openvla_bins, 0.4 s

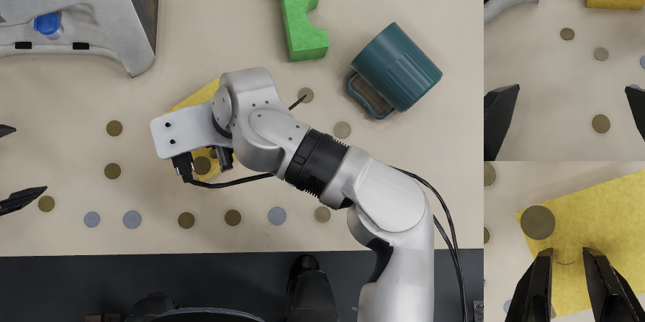R -35 -21 807, -24 24 94, -28 -94 17, 22. L -273 -1 786, 68 -25 69, 52 83 -21, 85. Camera 852, 0 -16 -99

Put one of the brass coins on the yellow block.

128 127 128 128 128 128 35 128 128 128 128 128 128 255
